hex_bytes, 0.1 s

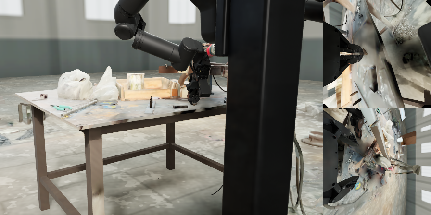R 401 34 1541, -54 56 63, 76 -1 65, 108. L 146 260 1484, -10 78 61, -99 0 -17, 9. Camera 277, 0 19 98, 100 0 0

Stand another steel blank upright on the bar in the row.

8008008008008008000007DF8057C4800800800FFF
